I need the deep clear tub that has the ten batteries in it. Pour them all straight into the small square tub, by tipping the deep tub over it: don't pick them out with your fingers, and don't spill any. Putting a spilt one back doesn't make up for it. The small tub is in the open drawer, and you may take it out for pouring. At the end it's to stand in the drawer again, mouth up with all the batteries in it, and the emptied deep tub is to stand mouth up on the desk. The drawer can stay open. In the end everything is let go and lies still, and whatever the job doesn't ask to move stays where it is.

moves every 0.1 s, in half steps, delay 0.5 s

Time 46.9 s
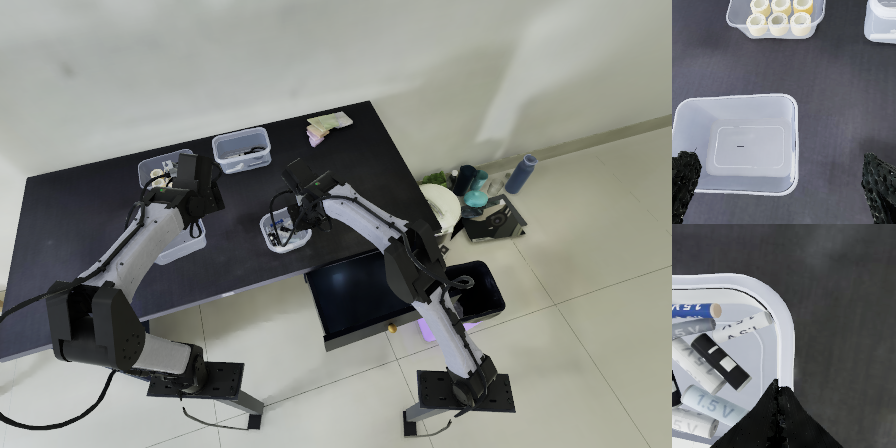C559 R476710378474593528590513541002 L406681377457572555587516547094

R576484479506504505499
R577494474
R578498471504500502499
R578498468504500502499
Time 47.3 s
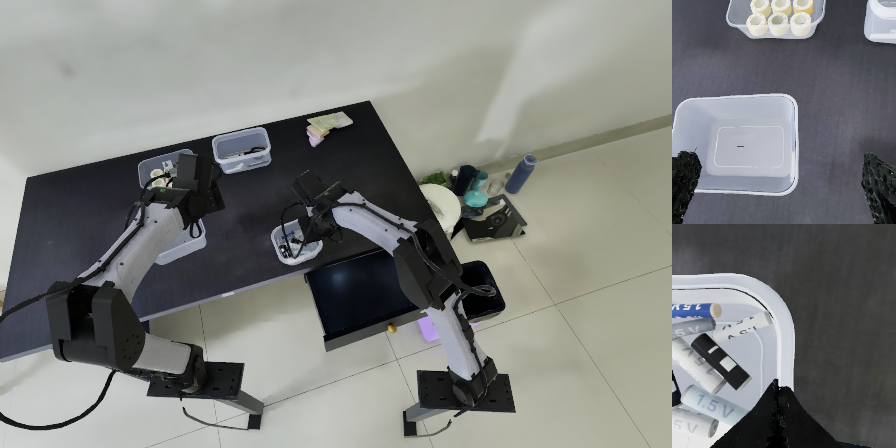C559 R487712370478594525592511539002 L406681377457572555587516547094

R577498464501500502499
R576498465
R576500465501500502499
R578504461
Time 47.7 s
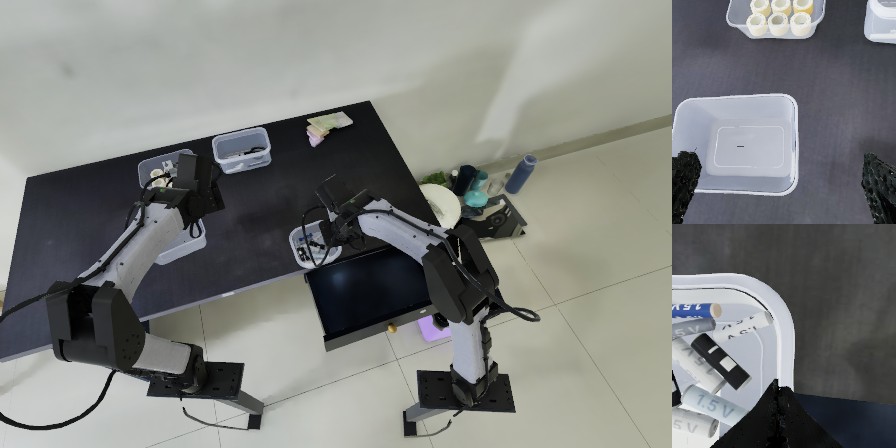C559 R500710365478593528593512535002 L406681377457572555587516547094

R578506461498498501499
R578506458498498501499
R577506459
R573522457498496501499
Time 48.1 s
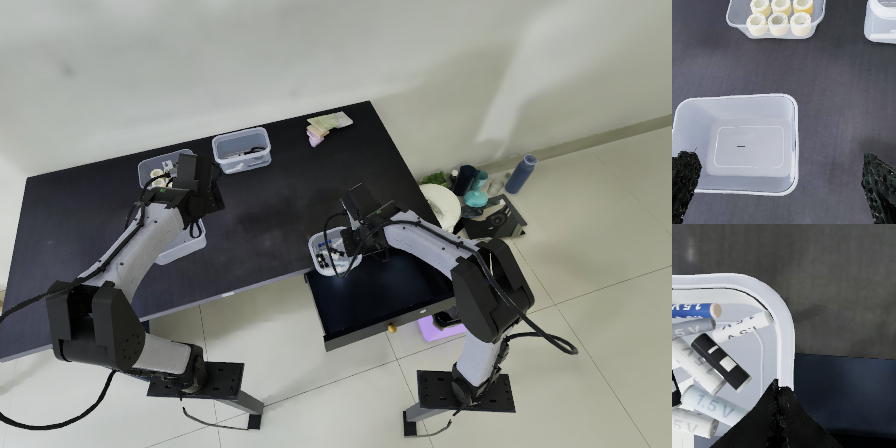C559 R515709358479593530594511532002 L406681377457572555587516547094

R568538458497496502499
R561550461496496501499
R539566472496494501499
R519578486498492501499
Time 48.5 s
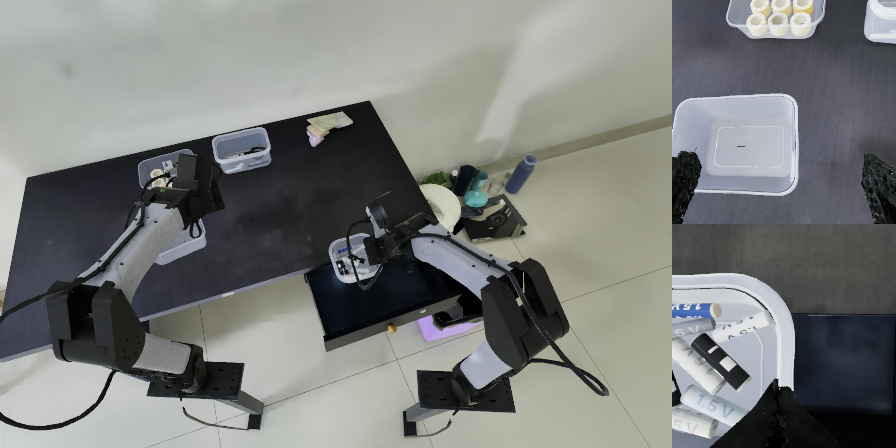C559 R528708352479592532595511529002 L406681377457572555587516547094

R505572494500492503499
R500582500500494503499
R498594501497494502499
R499590498494494502499
